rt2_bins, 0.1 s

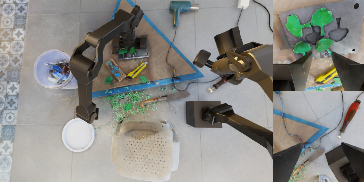R 210 -271 250, 20 -13 -97, -50 -87 2, 86. L 379 102 114, 0 0 -100, -7 -100 0, 42. Camera 55 34 796, 10 5 -99, 0 -100 -5

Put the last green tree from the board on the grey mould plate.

0 128 128 128 128 128 128 0 109 139 130 128 129 143 194
